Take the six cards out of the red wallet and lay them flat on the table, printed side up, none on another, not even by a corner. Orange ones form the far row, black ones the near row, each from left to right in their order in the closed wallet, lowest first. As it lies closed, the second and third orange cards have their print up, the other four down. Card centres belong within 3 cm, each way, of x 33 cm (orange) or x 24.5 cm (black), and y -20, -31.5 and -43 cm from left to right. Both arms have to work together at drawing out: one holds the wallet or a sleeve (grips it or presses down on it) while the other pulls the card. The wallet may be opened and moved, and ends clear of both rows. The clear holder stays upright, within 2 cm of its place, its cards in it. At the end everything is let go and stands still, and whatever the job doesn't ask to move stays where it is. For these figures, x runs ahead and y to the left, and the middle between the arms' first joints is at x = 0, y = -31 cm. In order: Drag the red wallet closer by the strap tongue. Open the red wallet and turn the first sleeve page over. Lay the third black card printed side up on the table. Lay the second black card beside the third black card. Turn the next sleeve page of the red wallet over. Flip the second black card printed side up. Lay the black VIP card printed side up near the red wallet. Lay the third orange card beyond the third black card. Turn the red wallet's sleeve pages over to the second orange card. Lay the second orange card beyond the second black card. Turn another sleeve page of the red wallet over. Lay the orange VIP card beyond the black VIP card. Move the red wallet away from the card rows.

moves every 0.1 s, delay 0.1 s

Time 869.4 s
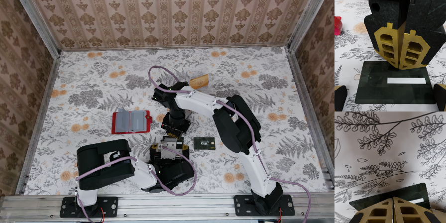C560 R501736356492597478590497456000 L498736349509542590600494493093

R499495503 L504503499
R499497502 L503502499
R499497502 L503502499
R499497502 L503502499
R499497502 L503502499
R499497502 L503502499
R499497502 L503502499
R499497502 L503502499
R499497502 L503502499
R500497501 L503502499
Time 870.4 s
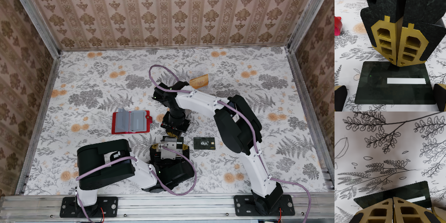C560 R501736357491597479590499456000 L498736349509541591600494493094

R500498501 L503502499
L503502499
L503502499
L503502499
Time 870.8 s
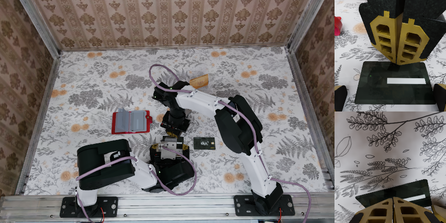C560 R501735357491597480590499456000 L498736349509542591600494493094

L503502499
L502502499
L502502499
L501503499
L503502499
L505502499
L506502499
L504503499
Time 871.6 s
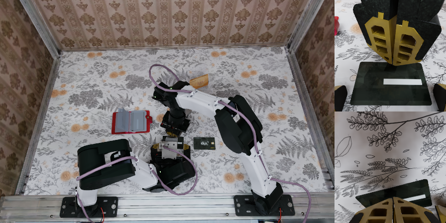C560 R501735357491597480590500456000 L499736349510542590599492493094

L500504499
L498505499499500503500
L498506499499500504500
L497506499499500505500
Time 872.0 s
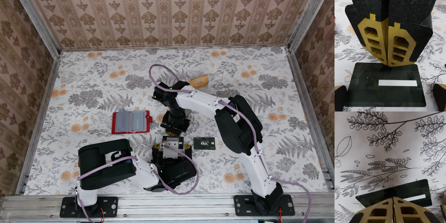C560 R501735357491597480590500456000 L500736349510542590599491493094

L496507498499500506500
L495508498499500507500
L494509498499500507500
L493510497499500508500
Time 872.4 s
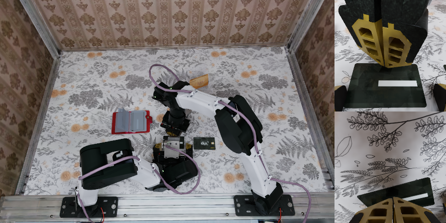C560 R501735357491597480590500456000 L501736350510542590599492493094

L493510497499500508500
L493510497499501508500
L492509496498501507500
L492509496498501507500
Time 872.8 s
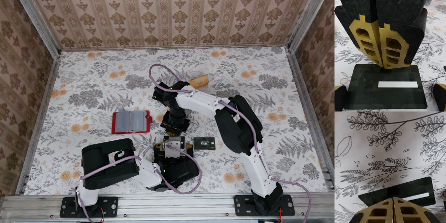C560 R501735357491597480590500456000 L501736350509541591600493494094

L492509496498501507500
L492509496498501507500
L492509496498501507500
L492509496498501507500
L492509496498501507500
L492509496498501507500
L492509496498501507500
L492509496498501507500
L492509496498501507500
L492509496498501507500
L492509496498501507500
L494508496498501507500
L496508496498501507500
L494509495498501508500
L491511495497501509500
L491510495498501509500
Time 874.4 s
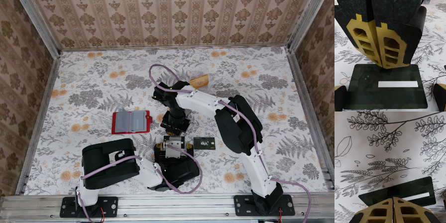C560 R501735357491597480590500456000 L502736350508541591600495494094

L491510495498501508500
L493508495498501506500
L495507496499501504500
L495507496499501504500
L495507496499501505500
L495507496499501505500
L495507496499501505500
L495507496499501505500
L495507496499501505500
L495507496499501505500
L495507496499501505500
L495507496499501505500
L495507496499501505500
L495507496499501505500
L495507496499501505500
L495507496499501505500
L495507496499501505500
L495507496499501505500
L496507496499501505500
L497507496499501505500
L498507496499501505500
L499507495499501506500
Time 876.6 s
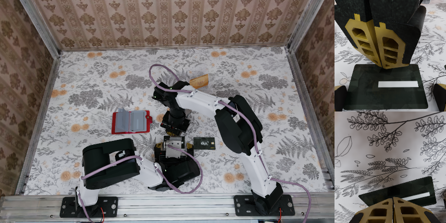C560 R501735357491597480590500456000 L502736350508541591600495494094

L499507495498501506500
L498507495498502505500
L496506495498502505500
L496506494498502505500
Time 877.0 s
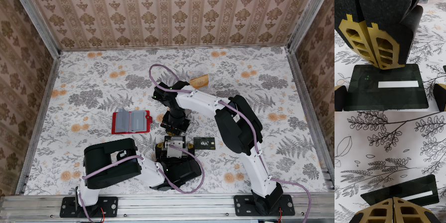C560 R501735357491597480590500456000 L502737350507541591600496494094

L496506494498502505500
L496506494498502505500
L496507494498502505500
L496506494498502505500
L496506495498502505500
L496506494498502505500
L496506494498502505500
L496506495498502505500
L496506495498502505500
L496506494498502504500
L496506494498502505500
L493508494498502507500
L491509494498502509500
L489511493498502511500
L489510493498502511500
L490510494498502510500
L490510493498502510500
L490510493498502510500
L491509494498502509500
L493508494498502507500
L493508494498502507500
L493508494498502508500
L493508494498502508500
L493508494498502508500
L493508494498502508500
L493508494498502508500
L493507495499501507500
L493507495499501506500
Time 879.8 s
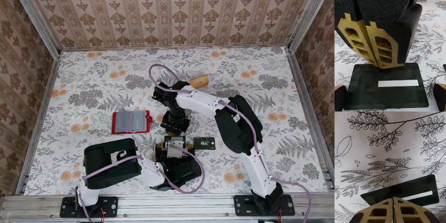C560 R501735357491597480590500456000 L502737350507542591600497494094

L493507496499501506500
L493507496499501506500
L493507496499501506500
L493507496499501506500
L493507496499501506500
L493507496499501506500
L493506496499501505500
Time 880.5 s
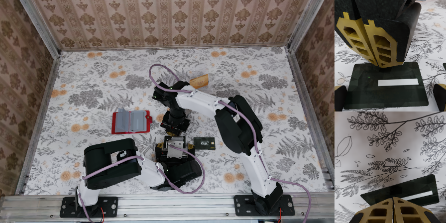C560 R501735357491597480590500456000 L502737350507542590600498493094

L493506497499500505500
L493506497499500504500
L493506497499500504500
L493506497499500504500
L493506497499500504495
L493506497499500504495
L493506497499500504495
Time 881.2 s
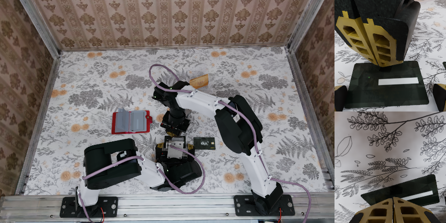C560 R501735357491597480590500456000 L502737350507542590600499493091

L493506498499500504495
L493506498499500504495
L493506498499500504495
L493506498499500504500
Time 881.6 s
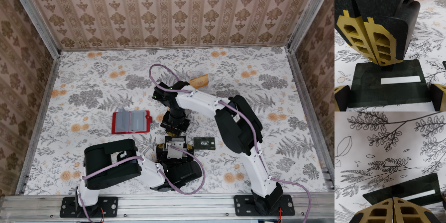C560 R501735357491597480590500456000 L502737349507542591600499493086

L493506498499500504500
L493506498499500504500
L493506498499500504500
L493506498499500504500
L493506498499500504500
L493506498499500504500
L493506498499500504500
L493506498499500504500
L493506498499500504500
L493506498499500504500
L493506498499500504500
L493506498499500504500
L493506498499500504500
L493506498499500504500
L493506498499500504500
L494503499499500504500
L494499499499500504500
L494496500499500504500
L495493500499500504500
L495490500499500504500
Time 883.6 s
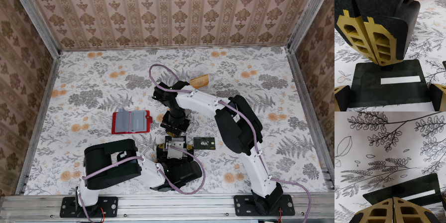C560 R501735357491597480590500456000 L502737349507542590600499493085

L496486501499501504500
L496483502500501504500
L497480503501500503500
L498477505502500503500
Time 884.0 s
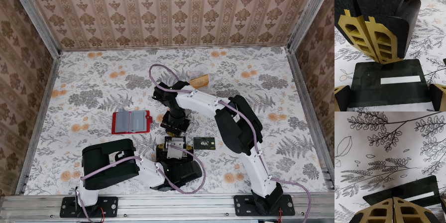C560 R501735357491597480590500456000 L502737349506545589600500493085

L499474507503500502500
L499471508503499501500
L500469509504499500500
L501466511505499499500
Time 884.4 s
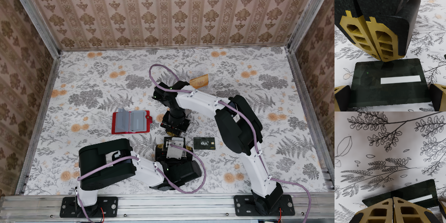C560 R501735357491597480590500456000 L501736348506548588600504491085

L502463512506498498500
L503463513507498497500
L504464513508497495500
L504464514509497494500
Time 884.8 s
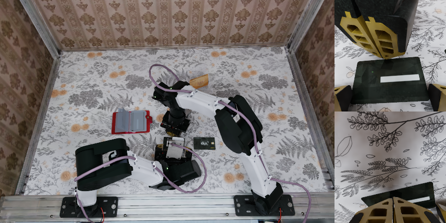C560 R501735357491597480590500456000 L501736347506551586599507489083

L505464514509496494500
L505464514509496494500
L505464514509496493500
L505465514509496493500
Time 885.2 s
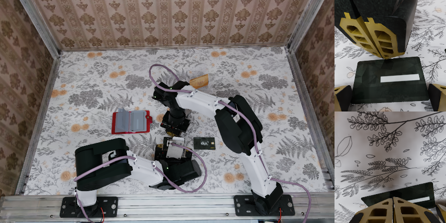C560 R501735357491597480590500456000 L501736347506551586599508488083

L505465514509496493500
L505465514509496493500
L505465514509496493500
L505465514509496493500
L505465514509496493500
L505467513509496493500
L503473511509497494500
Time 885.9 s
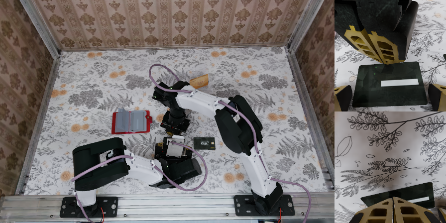C560 R501735357491597480590500456000 L501733348507550586599506489083

L500482508507497497500
L499489506506497498500
L499489506506497498500
L499489506506497498500
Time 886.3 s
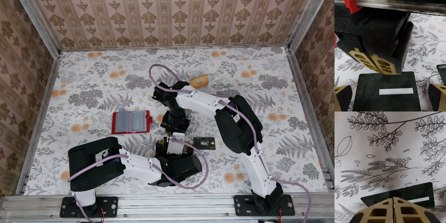C560 R501735357491597480590500456000 L502730349507549587599505489083

L499489506506497498500
L499489506506497497500
L499489506506497497500
L499490505505497497500
L500491504505497497500
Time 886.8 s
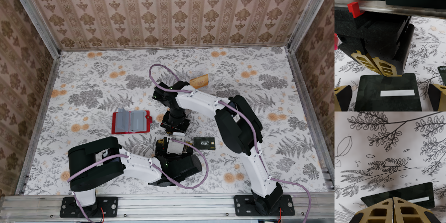C560 R501735357491597480590500456000 L502730349507548587599505489083

L500492504505498497500
L500492504504498497500
L500492503504498497500
L500493503504498497500
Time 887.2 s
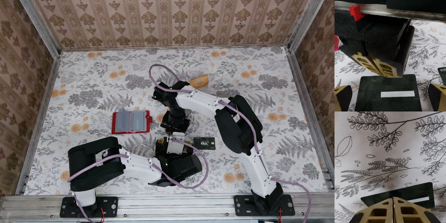C560 R501735357491597480590500456000 L502729350507547588599505490083

L500493503504498497500
L500493503504498497500
L500493503504498497500
L500493503504498497500
L500494503503498497500
L500495502502499498500
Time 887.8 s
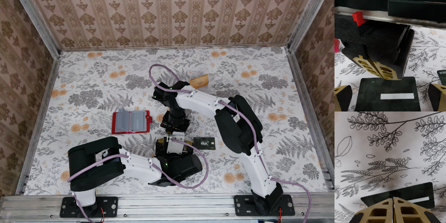C560 R501735357491597480590500456000 L502728350506546589599504491083

L499497501
L499498500
hold
hold
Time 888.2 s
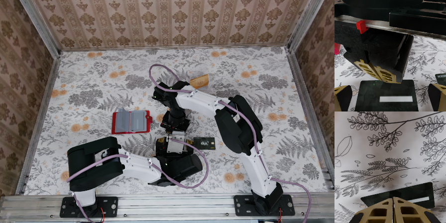C560 R501735357491597480590500456000 L502727350507545589600503491083

hold
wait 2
R507489507500500500524 L498501500500499500512
R514479514500500500524 L499501500500499500512
R520473516504497503517 L498502499500500500507
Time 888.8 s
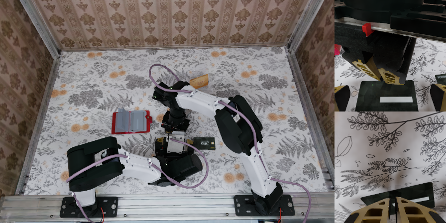C560 R501735357491597480590500456014 L502727350506544589600503491090

R525470517509493505500 L498503498
R528474509515487508500 L495507494
R527482504520483509500 L492510490
R523489507524480511500 L490513488
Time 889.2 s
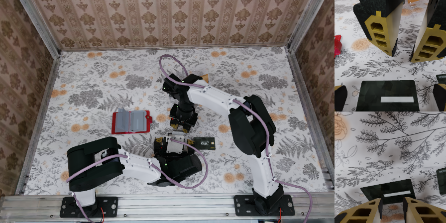C560 R508726359486598487592508461023 L501728350506544590600503492093

R519491514527479514500 L492514487
R516491519530479515500 L496513489
R514489521531479516500 L498513493500500497500
R506492518525479519500 L499514495
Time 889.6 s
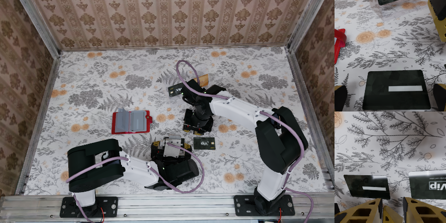C560 R518724357476597502595524480023 L499730348506544590600504491093

R499495515519479522500 L498517496
R489502507508480526500 L499519496
R483507499500479529500 L498522496
R479507493496479531500 L498520495
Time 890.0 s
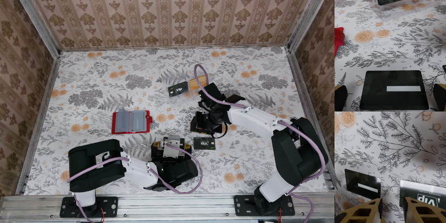C560 R522725357459591509591541498023 L499731348507543590600500492093

R478509490493479533500 L497518495
R479514489492481529500 L497515495
R480515489493483526500 L497515495
R481512493497488519500 L497515495
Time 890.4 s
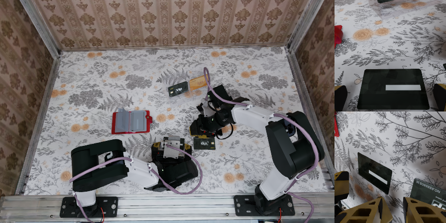C560 R519729354438578493578563505023 L499732348508543590600500492093

R482510497500492514500 L497515495
R486506501502495510500 L496515495498500503500
R489505502502496508500 L496515495499500503500
R492504501501497506500 L497515495499500503500
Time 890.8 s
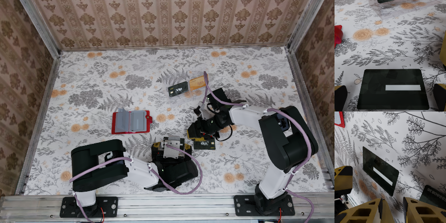C560 R516731353431571488571570508023 L499732348508543590600500492093

R494505500500497505500 L496515495498500503500
R494505499500497504500 L497515495498500503500
R495505499499497504500 L497515495498500503500
R495506499499497504500 L497515495498500503500
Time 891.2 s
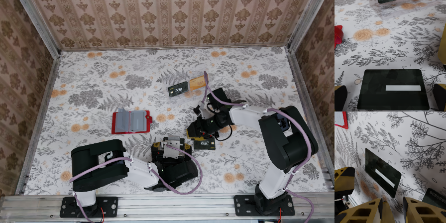C560 R516730353430571489570571508023 L499732348507542590600499492093

R495506499499497504500 L497515495498501503500
R495505499500497504500 L497515495498501503500
R495505499500497504500 L497515495498501503500
R495505499500497504500 L497515495498501504500
R495505499500497504500 L497515495498501504500
R495505499500497504500 L497516495498501504500
R495505499500497504500 L498515495498501504500
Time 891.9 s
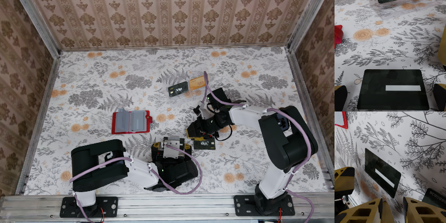C560 R516730353430571489570571508023 L499732348508542590600499492093

R495505499500497504500 L499515495498501504500
R496503499500498503500 L500515495498501504500
R498501500 L500515495498501504500
R498499500 L500515495498501504500
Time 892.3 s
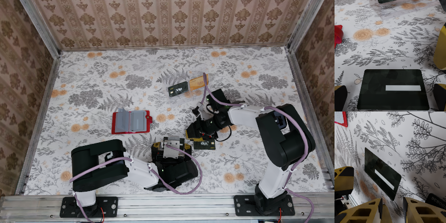C560 R515732353429569487568573509023 L499732348508542590600499492093

L500514495498501503500
L500514495498501503500
L501512496
L501509497
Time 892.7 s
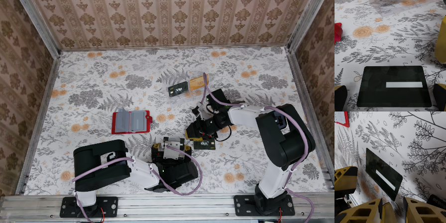C560 R514732353428568487568573510023 L499734348507543590600501492093

L501509497
L501508497
L501508497
L501509497
L501508497
L501508497
L501508497
L501508497
L501508497
L501507497
L501505498
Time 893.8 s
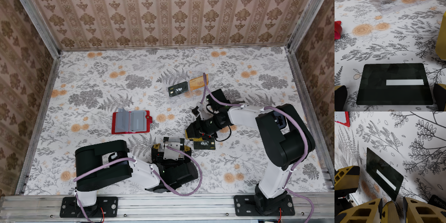C560 R514732353428568487567573510023 L499735347507543590600502492093

L501502499
L501502499
L501501499
L501502499
L501501499
L501502499
L501502499
L501502499
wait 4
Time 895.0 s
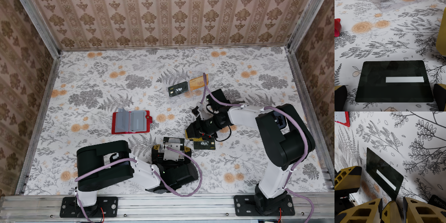C560 R514732353428568487567573510023 L499736347507544590600502492093

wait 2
R499502500 L502500500
R498503501 L504500500500501498500
R498504501 L503502500
R497504502 L502503500
R497504502 L502504500
R497504502 L502504500
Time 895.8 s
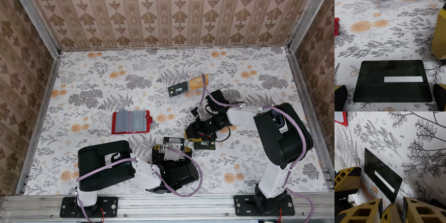C560 R514733353428568486567573511023 L499736347507544590600501492093

R498503502 L501505500
R499501502 L501505500
R499500502 L500505499
L499506499
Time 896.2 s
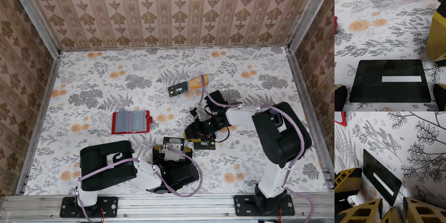C560 R513734353428568486567573511023 L500737347508543590600500492093

L498506499
L498505499
L497505499
L497505499
